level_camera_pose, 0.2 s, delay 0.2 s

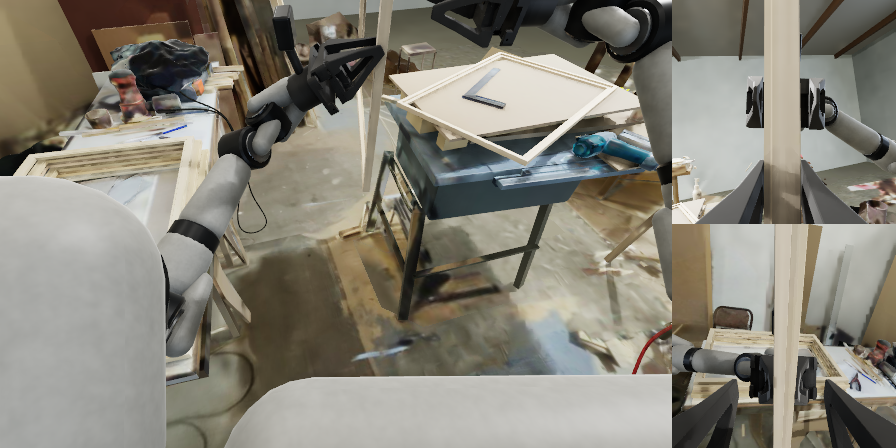R 125 111 486, -100 0 0, 0 -14 99, 55. L 52 170 497, 86 -51 -6, 0 12 -99, 22. Base. Camera 498, -1 73 69, 100 1 0
R531528372400500500500486599055 L513542374586449494500512401022 B500500500

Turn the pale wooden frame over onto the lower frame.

R531528372400500500500486599056 L513540373585448493500513401000
